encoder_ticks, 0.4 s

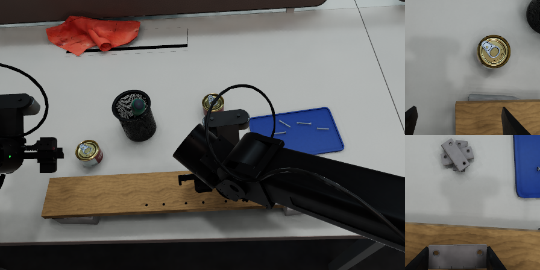R joints 54 103 77 -43 23 44, 285 -7 97, 50 6 -87, 12 -99 0, 46. L joints 14 65 56 -48 6 10, 292 352 143, 48 0 -88, 1 -100 1, 66. Camera -3 -10 691, 53 7 -85, 3 -100 -7
2661,3216,2926,1559,2313,2550,46,2206,2792,2682,1503,2119,2165,66

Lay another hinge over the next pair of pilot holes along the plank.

2722,3164,2856,1534,2347,2641,41,2206,2792,2682,1503,2119,2165,66
